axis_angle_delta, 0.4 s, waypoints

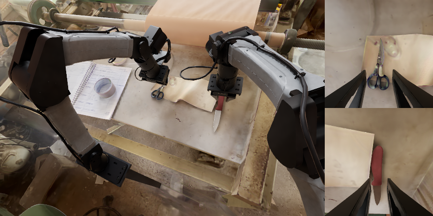R 378 -8 41, 0 -1 -100, 11 -99 1, 31. L 382 249 49, 24 1 -97, 0 -100 -1, 51. Camera 30 -38 571, 38 36 -85, 41 -89 -20

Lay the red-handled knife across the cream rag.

right position: -0.8 -0.1 -2.0; rotation: -0.43 0.79 -0.44 0.2; gripper: 3.0
left position: -0.5 0.1 -2.3; rotation: -0.67 0.61 -0.44 1.1; gripper: 5.0
